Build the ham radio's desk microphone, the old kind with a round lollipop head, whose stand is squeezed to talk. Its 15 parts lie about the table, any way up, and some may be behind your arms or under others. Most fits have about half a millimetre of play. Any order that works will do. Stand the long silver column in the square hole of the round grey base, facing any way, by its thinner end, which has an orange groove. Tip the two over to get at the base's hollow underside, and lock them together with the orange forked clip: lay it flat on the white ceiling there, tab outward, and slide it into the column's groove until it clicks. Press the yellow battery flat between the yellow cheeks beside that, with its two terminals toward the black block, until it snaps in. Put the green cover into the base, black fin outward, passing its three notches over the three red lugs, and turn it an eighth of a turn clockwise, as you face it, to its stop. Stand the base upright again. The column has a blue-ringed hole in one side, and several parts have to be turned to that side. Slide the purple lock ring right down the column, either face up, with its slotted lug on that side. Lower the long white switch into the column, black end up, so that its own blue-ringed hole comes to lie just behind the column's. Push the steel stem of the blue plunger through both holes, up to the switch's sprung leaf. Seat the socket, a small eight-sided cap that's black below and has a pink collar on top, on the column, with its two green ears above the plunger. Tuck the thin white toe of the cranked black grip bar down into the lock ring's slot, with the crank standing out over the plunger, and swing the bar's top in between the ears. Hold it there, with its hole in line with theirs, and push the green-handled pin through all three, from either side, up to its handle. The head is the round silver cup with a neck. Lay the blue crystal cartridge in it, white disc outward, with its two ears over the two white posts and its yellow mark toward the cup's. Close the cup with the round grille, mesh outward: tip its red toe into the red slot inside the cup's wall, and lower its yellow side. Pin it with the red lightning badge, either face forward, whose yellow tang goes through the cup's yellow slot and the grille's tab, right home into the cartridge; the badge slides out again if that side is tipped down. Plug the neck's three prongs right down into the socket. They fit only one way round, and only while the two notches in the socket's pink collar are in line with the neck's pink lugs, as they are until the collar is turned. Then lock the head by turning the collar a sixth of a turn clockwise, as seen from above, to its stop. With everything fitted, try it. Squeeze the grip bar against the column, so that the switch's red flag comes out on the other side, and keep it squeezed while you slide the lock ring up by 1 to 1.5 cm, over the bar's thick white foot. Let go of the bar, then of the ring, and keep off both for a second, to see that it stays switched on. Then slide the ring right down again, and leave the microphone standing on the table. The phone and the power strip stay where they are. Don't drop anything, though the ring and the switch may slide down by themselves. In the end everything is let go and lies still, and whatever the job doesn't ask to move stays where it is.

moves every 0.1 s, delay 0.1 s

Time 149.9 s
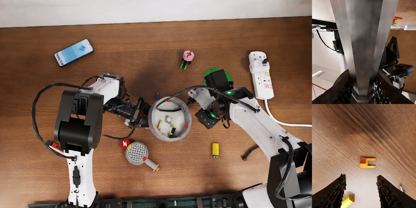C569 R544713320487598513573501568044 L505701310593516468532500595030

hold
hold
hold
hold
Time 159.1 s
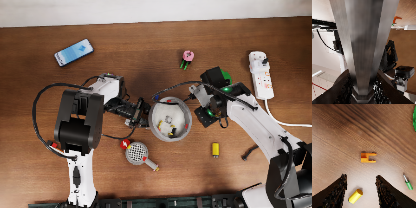C569 R543709318492599510584502555042 L505701310593516468533500595030

R499484504495501496500
R499491504493501495500
R500510500492501494500
R501524496492501495500
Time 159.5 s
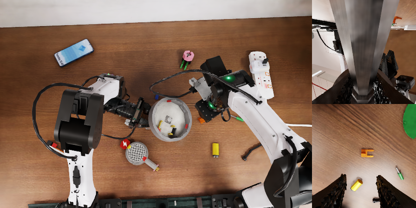C569 R543701320494600506584502555043 L505701310593516468533500595030

R503529492493502495500
R503525491493502496500
R502526492494502496500
R501526495495502497500
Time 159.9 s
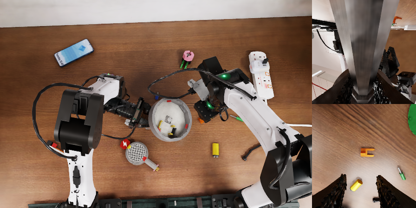C569 R543704319497600502584502555043 L505701310593516468533500595030

R501527494495501497500
R501525493495501497500
R501523495496501497500
R500521497497501497500
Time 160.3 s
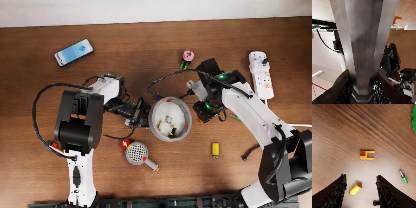C569 R543707320497600502584502555043 L505701310593516468533500595030

R500522498497502497500
R500522497497502497500
R501520495496502497500
R502518493495501497500
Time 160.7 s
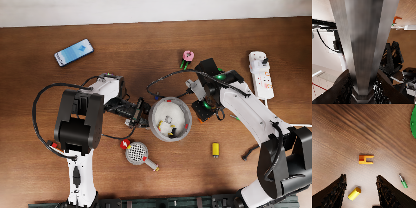C569 R542709322497600503584500555043 L505701310593516468533500595030

R502517493496501498500
R501516493496501498500
R502516492496501498500
R502515492496501498500
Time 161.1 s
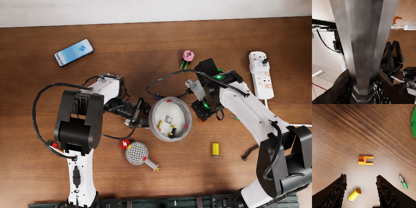C569 R542710322497600503584500555043 L505701310593516468533500595030

R501513493496501498500
R500507497
R500503499
hold
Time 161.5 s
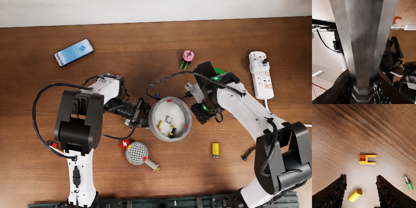C569 R543713320499600499584501554043 L505701310593516468533500595030

hold
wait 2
R499509500
R499517501
R500515499
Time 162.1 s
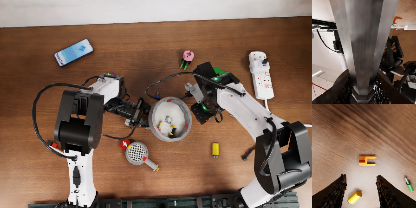C569 R543715321499600501584501554043 L505701310593516468533500595030

R500514498
R499513500
R499513500
R500512498
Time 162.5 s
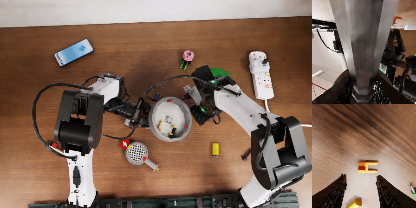C569 R542720321499600500584501554043 L505701310593516468533500595030

R500510499
R500509499
R501508499
R501508499
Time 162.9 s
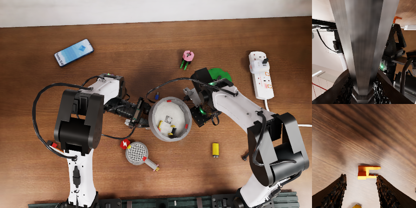C569 R542724320499600500584501554043 L505701310593516468533500595030

R500508499
R500506499
R501503499
hold
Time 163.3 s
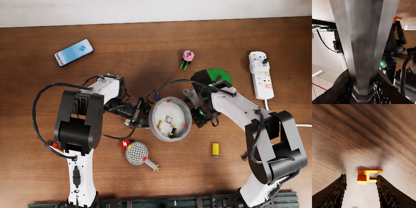C569 R542726320499600500584501554043 L505701310593516468533500595030

hold
hold
R500501500500500500460
R500501500500500500460
R500500500500500500482
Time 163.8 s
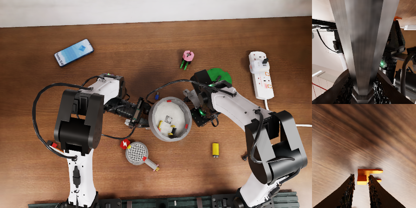C569 R542726320499600500584501554016 L505701310593516468533500595030

R500501500500500500489
R500501500500500500489
R500501500500500500489
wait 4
R501480507503502502490
R501458514505504503490
R502444518504511506490
R502433524506518509490
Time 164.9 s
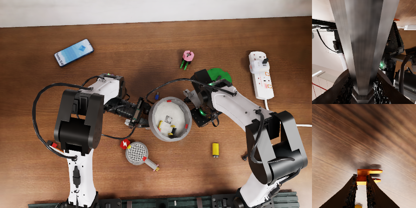C569 R543723319501600497585501553012 L505701310593516468533500595030

R503433523505523511490
R502437517502525512490
R497440514502526513490
R495440513502526513490
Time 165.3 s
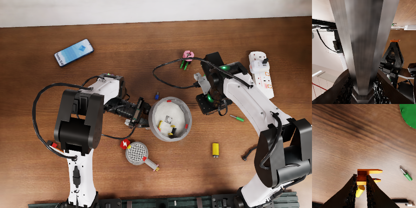C569 R546707324495600496594506533012 L505701310593516468533500595030

R491441510502526514490
R489442509502527514490
R483445504501527514490
R478447501501526513490
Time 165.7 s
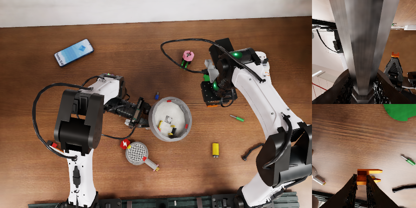C569 R544695326486599495599514509012 L505701310593516468533500595030

R474450497501527513490
R472451495501527513490
R468453490501528514490
R466455488500528514490
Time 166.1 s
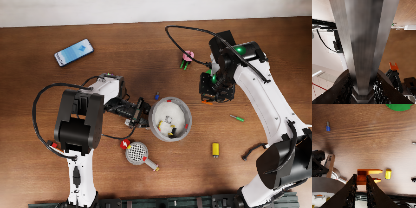C569 R538686326478597497596521483012 L505701310593516468533500595030

R463463482498529513490
R462470478496529512490
R459473478496529512490
R463475477495527511490
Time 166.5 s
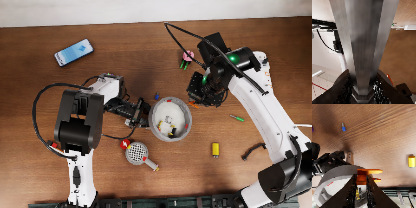C569 R526679321470595502586529459012 L505701310593516468533500595030

R472478482497522510490
R477480485497520509490
R480481486498517508490
R481482487499514507490
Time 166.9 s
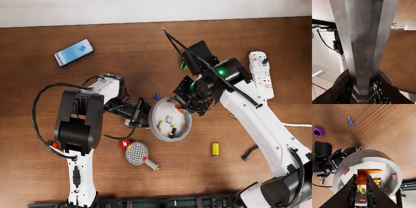C569 R516677317464593506574532441012 L505701310593516468533500595030

R486482488499512506490
R490483490500511505490
R492484492501509505490
R494487495502506504490
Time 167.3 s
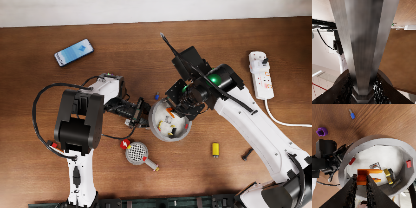C569 R510676314461592507566533433012 L505701310593516468533500595030

R497489498503504503490
R498491499503503502490
R498492500503502502490
R499491499503502502490
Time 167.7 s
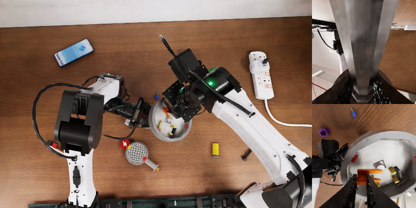C569 R508676314460591509563534430012 L505701310593516468533500595030

R501491498503501502490
R502491497503501501490
R502489498503500501490
R502488498503500502490
